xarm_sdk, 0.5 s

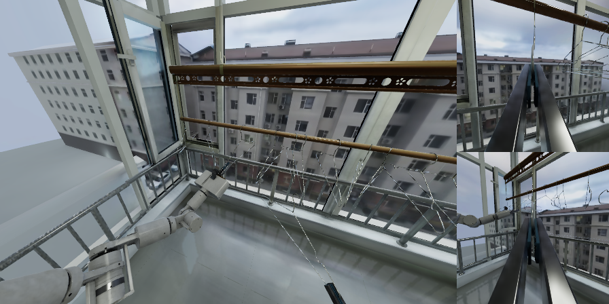R 225 -295 -25, 90 29 32, 30 -95 0, 2. L 705 -3 77, 73 -60 33, -63 -77 0, 2. Base. Camera 49 -1 508, 88 0 -47, 0 -100 0
right.set_servo_cartesian([224.7, -294.9, -25.0, -0.2, -71.1, -162.2])
right.set_gripper_position(22)
left.set_servo_cartesian([705.0, -3.2, 77.3, 0.8, -70.5, 139.8])
left.set_gripper_position(20)
base.move(0.0, 0.0, 0.0)

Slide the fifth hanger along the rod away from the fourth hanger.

right.set_servo_cartesian([224.6, -294.9, -25.1, -0.1, -71.2, -162.3])
right.set_gripper_position(0)
left.set_servo_cartesian([705.4, -1.4, 74.8, 1.8, -70.3, 139.0])
left.set_gripper_position(257)
